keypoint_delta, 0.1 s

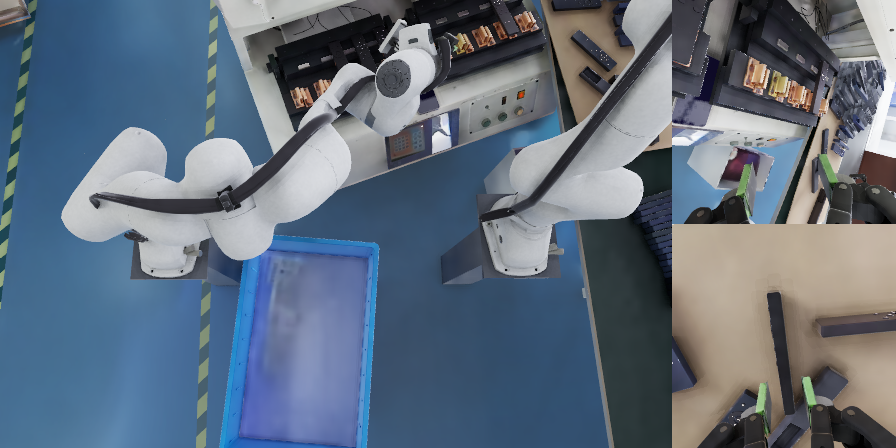R 860 1180 722, 0 100 0, -4 0 -100, 33. L 260 1031 661, 46 69 56, 44 -73 53, 62. Camera 1258, -1 97 23, 100 1 0

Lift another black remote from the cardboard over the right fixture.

R501509500500500504500500495 L500500500500500500500500500
